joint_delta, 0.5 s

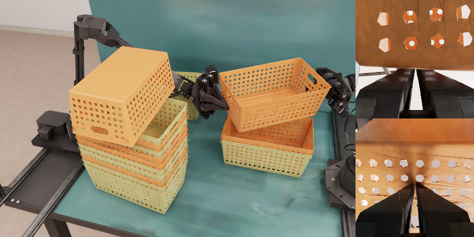R joints -88 -1 46 71 108 37, 168 -277 246, -49 87 -3, -87 -49 -7, 0. L joints 19 10 30 -124 56 59, 27 -40 235, -41 -91 -2, -12 4 99, 0. Camera -789 -166 807, 75 26 -60, 30 -95 -4

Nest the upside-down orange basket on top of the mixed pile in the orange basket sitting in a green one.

R520523521491504482500 L520516500438520530500
